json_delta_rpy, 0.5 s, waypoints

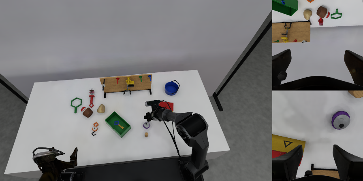R 340 -163 87, 36 0 -93, -7 100 -3, 61. L 110 295 303, 86 -8 -50, 9 100 1, 99. Camera -89 -33 1042, 56 -3 -83, -8 -100 -2

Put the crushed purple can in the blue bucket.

{"right": {"position": {"x": -39.3, "y": 50.6, "z": -21.0}, "rotation": {"roll": 0.9, "pitch": 6.0, "yaw": 9.4}, "grip": 0.64}, "left": {"position": {"x": 0.0, "y": 0.0, "z": 0.3}, "rotation": {"roll": 0.0, "pitch": -0.1, "yaw": 0.0}}}
